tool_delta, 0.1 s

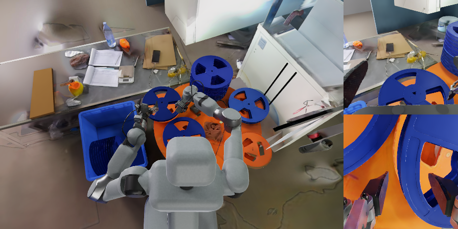R 41 1396 764, -23 96 15, -80 -28 54, 53. L -156 1093 676, 15 26 95, 99 0 -16, 100. Camera 1463, -1 89 46, 100 1 0

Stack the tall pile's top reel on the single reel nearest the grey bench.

R500488445498500499508
